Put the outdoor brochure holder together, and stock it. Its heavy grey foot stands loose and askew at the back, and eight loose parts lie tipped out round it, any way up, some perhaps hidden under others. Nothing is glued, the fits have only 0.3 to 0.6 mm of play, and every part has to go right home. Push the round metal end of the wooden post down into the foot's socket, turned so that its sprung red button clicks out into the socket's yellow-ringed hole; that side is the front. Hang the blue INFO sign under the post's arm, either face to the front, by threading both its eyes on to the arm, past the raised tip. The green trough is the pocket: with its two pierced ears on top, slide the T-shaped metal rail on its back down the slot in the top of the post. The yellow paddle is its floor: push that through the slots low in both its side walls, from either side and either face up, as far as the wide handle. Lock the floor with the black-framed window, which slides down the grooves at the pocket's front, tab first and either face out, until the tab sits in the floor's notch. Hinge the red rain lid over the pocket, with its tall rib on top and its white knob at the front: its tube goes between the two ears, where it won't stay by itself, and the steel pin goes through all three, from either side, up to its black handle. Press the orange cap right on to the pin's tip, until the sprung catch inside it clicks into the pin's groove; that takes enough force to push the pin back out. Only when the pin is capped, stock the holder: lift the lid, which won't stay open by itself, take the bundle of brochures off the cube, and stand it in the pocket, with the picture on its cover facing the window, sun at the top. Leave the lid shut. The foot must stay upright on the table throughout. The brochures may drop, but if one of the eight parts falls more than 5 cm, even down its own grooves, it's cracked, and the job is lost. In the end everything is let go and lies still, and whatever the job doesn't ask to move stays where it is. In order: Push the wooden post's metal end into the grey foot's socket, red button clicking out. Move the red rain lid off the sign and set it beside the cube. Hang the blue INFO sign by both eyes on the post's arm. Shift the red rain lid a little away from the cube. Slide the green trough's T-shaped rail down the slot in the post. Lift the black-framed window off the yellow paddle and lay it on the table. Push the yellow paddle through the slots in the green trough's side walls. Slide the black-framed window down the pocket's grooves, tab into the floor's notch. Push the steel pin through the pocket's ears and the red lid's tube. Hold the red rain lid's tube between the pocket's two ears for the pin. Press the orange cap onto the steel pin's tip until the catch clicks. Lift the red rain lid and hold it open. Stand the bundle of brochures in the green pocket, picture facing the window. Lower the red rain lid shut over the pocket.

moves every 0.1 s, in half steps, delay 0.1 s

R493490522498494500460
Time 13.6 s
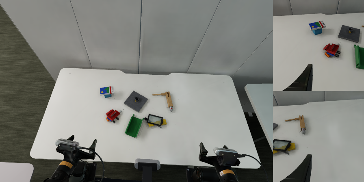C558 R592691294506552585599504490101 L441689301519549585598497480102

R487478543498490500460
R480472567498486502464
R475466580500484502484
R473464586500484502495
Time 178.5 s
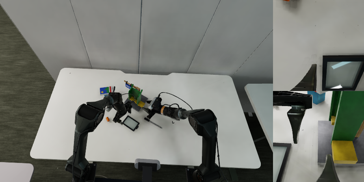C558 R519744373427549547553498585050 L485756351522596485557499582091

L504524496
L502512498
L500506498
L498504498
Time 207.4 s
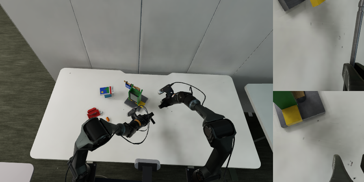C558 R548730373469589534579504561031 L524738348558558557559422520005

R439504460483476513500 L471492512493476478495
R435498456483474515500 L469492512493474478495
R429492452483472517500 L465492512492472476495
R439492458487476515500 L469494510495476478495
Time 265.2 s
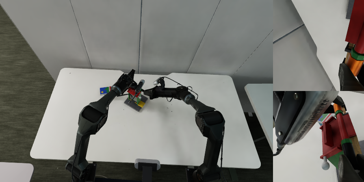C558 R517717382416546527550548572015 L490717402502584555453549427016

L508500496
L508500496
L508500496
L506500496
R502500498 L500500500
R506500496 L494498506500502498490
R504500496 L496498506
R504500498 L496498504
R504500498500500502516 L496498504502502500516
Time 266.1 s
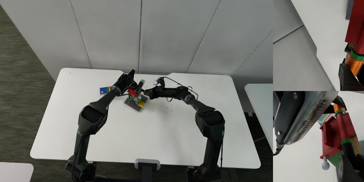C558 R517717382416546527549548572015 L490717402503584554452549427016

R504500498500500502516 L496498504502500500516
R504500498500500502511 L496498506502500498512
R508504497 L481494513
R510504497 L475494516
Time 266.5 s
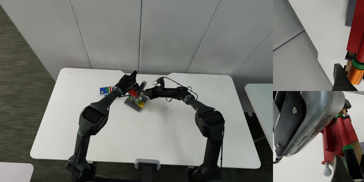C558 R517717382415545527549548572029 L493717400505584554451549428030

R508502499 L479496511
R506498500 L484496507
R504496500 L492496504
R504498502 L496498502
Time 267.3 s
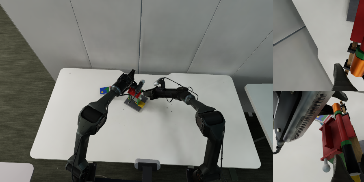C558 R518717381415545527549549572029 L490716401505583555453550428030

R525482490 L499476478
R521484491 L501484478
R517488491 L501486482
R515490491 L501488482
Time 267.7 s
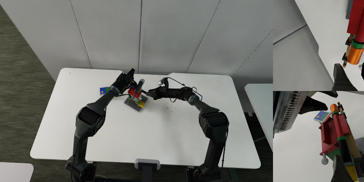C558 R522715380415545527549550572029 L490711399504583555453550428030

R516490493 L501490482
R516490493 L501492482
R514490493 L501496484
R508492496 L501500486
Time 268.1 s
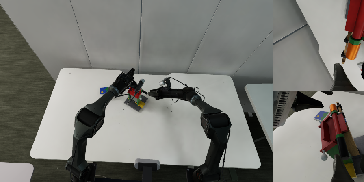C558 R525714379415545527549550572029 L490709398504583555453551428030

R504496496 L501504490
R500496498 L501504492
R500498498 L501504492
R500496498 L501504492
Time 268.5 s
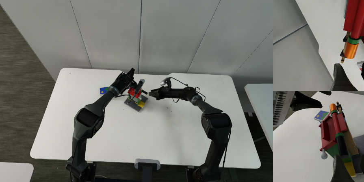C558 R526713379415545527549550572029 L489708397504583555453550428030

R500496498 L502504494
L502502496
hold
hold
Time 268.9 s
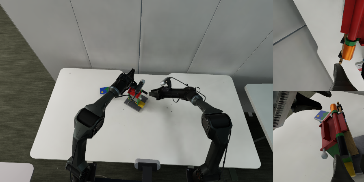C558 R526713379415545527549549572029 L490708396504584554452549427030

hold
hold
R504518498499500490500 L494504502498494496540
R508536496499502482500 L488506505497486490540
R518560497502504468500 L480510507495474484538
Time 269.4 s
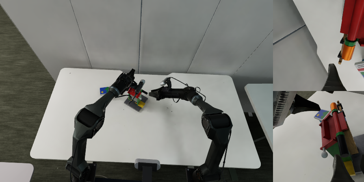C558 R526714378416547526549548573029 L490709396504584554453549426054

R526580496503504460500 L474514508493466478519
R520562499504504468500 L478512507493472482507
R526562498508504465500 L478516505493470480500
R532568498509502459500 L478518505491464479500
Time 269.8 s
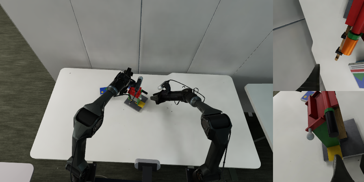C558 R530723377426561528557537573029 L486709397503585553470551419082

R540572499513502453500 L474522506490458475500
R544570501517500451500 L472524508490456475500
R546560503519498453500 L470526508488456475500
R549554507521498453500 L472528506488456475500
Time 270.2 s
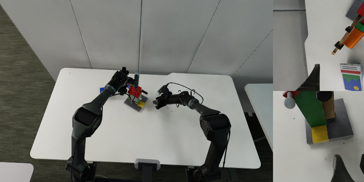C558 R536734376442576531563517576029 L482711397503586550495550414082

R547544511525496454500 L472530506488456475500
R545536513527494456500 L474528506488454475500
R541526517531492458500 L474528506488454475500
R537518518533490458500 L472528504488454475500
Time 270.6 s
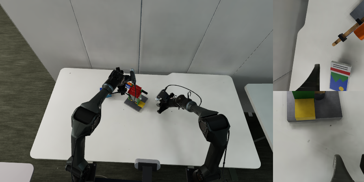C558 R543741376460584538561493579029 L478713398502588547523545414082

R531508520536488460500 L472526506490456475500
R527502522536486462500 L474526506490456475500
R520492525538484466500 L474528506488454475500
R511486523538482468500 L474528506489454477500
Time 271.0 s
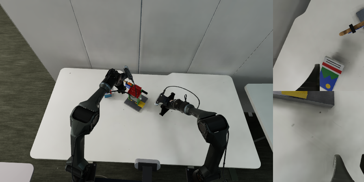C558 R548743378475583549550467580029 L473715398503590544549537421082

R501480522540478469500 L474528504489454477500
R495474522542476471500 L474524506490454477500
R485468521543476477500 L474522506492454476500
R477464517543474481500 L474522506490454477500
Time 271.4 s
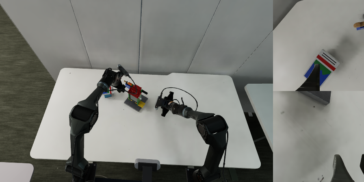C558 R549741380481576562531445577029 L469718398503592540572526435082

R465458512543472483500 L476524504490454477500
R458456509543470485500 L476526504490454477500
R450452501543468489500 L476524504490454477500
R444450498544466491500 L474526504489454477500
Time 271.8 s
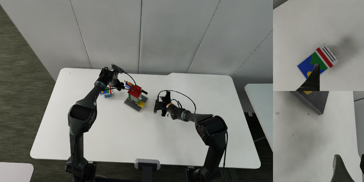C558 R544736381477564573513428568029 L465720398504593538588514456082

R435448488542466495500 L474526502489454477500
R431446482540464499500 L474526502489454477500
R426446473540462501500 L474522504491452479500
R424446465538460506500 L476524502491452479500
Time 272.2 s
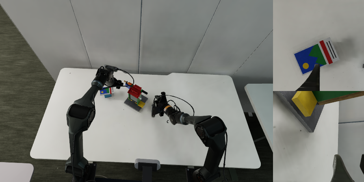C558 R536731379466552578499416555029 L461722398506594535597503476082

R423446455537460508500 L476524502491454479500
R423446449533462510500 L476524502489456479500
R441458462525472510500 L482522501491468485500
R454464467519476511500 L482522501491468485500
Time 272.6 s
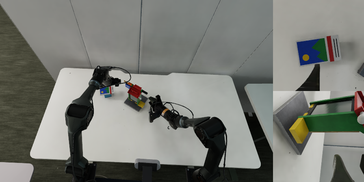C558 R525724373448537577489408537029 L458724397507594533600492502082

R460468466517478509500 L480518503493462482500
R468474472513484509500 L478520503491456481500
R475480482508490507500 L474522502489454479500
R483482489506494508500 L476524502489454479500
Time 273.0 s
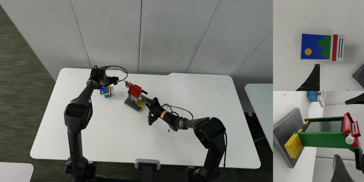C558 R519720368438530573488405528029 L455726397509595530595483526082

R487484491506494506500 L476522502489454479500
R490486493504496506500 L476520502491452481500
R490488495504496506500 L476518502491452481500
R492488495504498506500 L476520502489452481500
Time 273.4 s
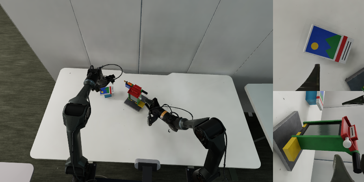C558 R518719367437529572487405527029 L452727397511595528583475551082

R492488495504498506500 L476522502489454479500
R492490497504498506500 L476522500489454479500
R494490498502498506500 L476520502489454479500
R496496498 L476520500489452481500
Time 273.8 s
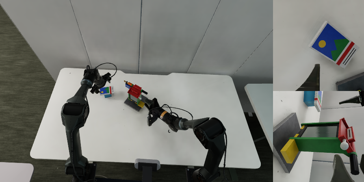C558 R517718366436526572489404525029 L448729396513595527564471571082

L476520500489452481500
L478520499489454481500
L478520499489454481500
L476522498487454481500
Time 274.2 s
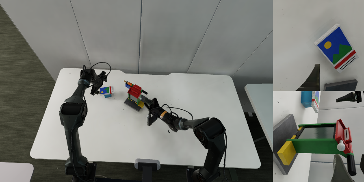C558 R517717366435525572490404525029 L445730396516595526540469587082

L476522498487452479500
L476522496487452479500
L478520497487456481500
L484520497489468487500
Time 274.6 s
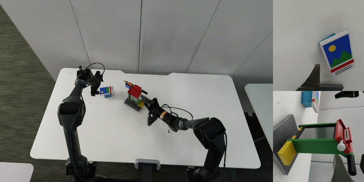C558 R517717366435525572491404525029 L442731396518595526512472595082

L486520497491470487500
L486516499491468487500
L486516499491472487500
L486516501493474488500
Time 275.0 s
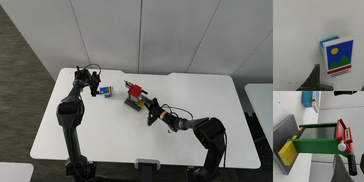C558 R517718366435525572490404525029 L441732396520595525493476597082

L486516499493476488500
L488516499493482490500
L492516499494488494500
L494514498496494496500
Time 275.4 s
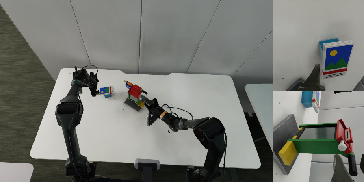C558 R517718366435525572490404525029 L439732396521594525481479596082

L496512500
L496512502
L496512500
L496508500
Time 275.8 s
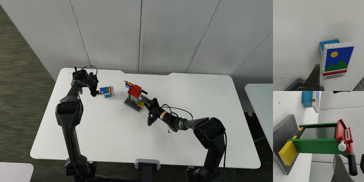C558 R517718366435525572490404525029 L439733396522594525479480596082

L498504502
hold
hold
hold
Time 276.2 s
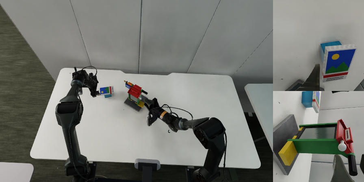C558 R517718366435525572490404525029 L438734396522595524478481596082

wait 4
R481506521 L508528507
R461512543 L515556515
R465508542 L515552515
R470506536 L515548517
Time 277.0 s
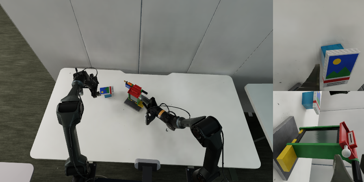C558 R513719369434525571490404525029 L439739397522595523478482596082

R478506533 L517542517
R486502527 L515536517
R493498518 L513532515
R501496512500504498486 L511518511
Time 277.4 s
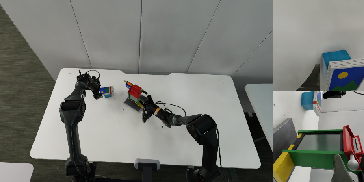C558 R509721373434525571489404525029 L441746398522595523477482596082

R501496510500504500486 L507506510
R503496508500504500493 L506500508
R503498508 L506498506
R502498506 L506500506
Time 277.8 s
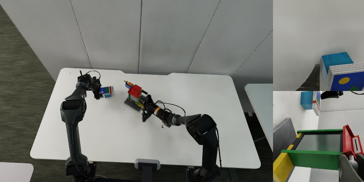C558 R509721373434525571490404525015 L441748399522595523477482596082

R502498506 L506500506
L504500504
hold
L500500502502500500460
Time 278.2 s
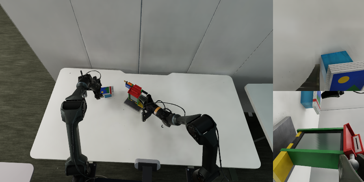C558 R509721374435526572489404525015 L442748400522595524478481596082

L500500500502500500460
L500500498500500500460
L500500496500500500460
L500500496500500500460
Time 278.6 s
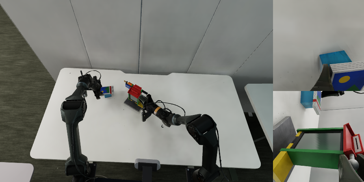C558 R509721374435526572489404525015 L442748400522594525478480596062

L500500496500500500460
hold
hold
R500498500498500502500
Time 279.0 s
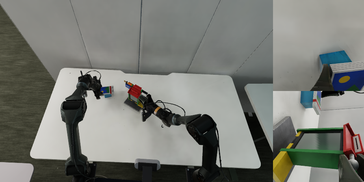C558 R509721374435526572489404525015 L442748400522594525478480595062

R502496500494500502500
R502492500488500507500
R500488496485498509500
R498484496485498511500
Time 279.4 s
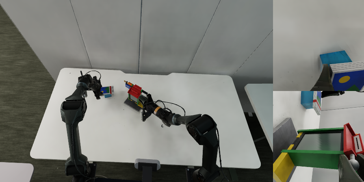C558 R509721374435527571491404528015 L442748400522594525478480595062

R498482496485498511500
R500480496485498513500
R500478498485498513500
R500478498485500513500 L500470498
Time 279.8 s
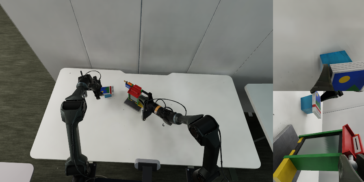C558 R509720373433530568497408538015 L442748400522594525478480595062

R500478498485500511500 L500440498
R500482498489500509500 L500440500
R502480500489498509500 L498452506
R502480500489498509500 L497470510
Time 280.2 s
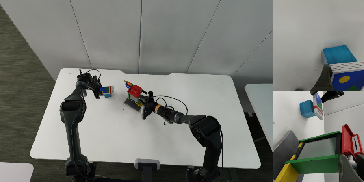C558 R509718373432532565502411546015 L442743398523595522479482596062

R502478502487498511500 L497480512
R502476502485498513500 L497480512
R502476502485500513500 L497480512
R504476502485500513500 L497480512
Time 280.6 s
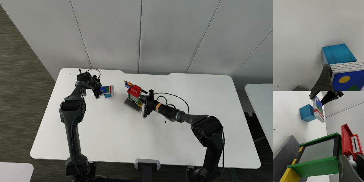C558 R509717373430533563506415552015 L442743398523595522479482596062

R504478502485500511500 L499484512
R504476502485500511500 L499488508
R504476504485500511500 L500494504
R506478504485500513500
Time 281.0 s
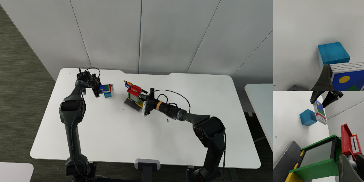C558 R509714374427535559512422561015 L442740400522594525478480596062

R506478506485500513500
R506478506485498511500
R506476506485498511500
R506476506485498513500
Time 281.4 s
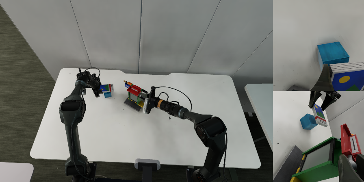C558 R509712374425535555517429568015 L442740400522594525478480596062

R506478506485500513500
R506478506485500513500
R506476506485500513500
R506476508485498513500
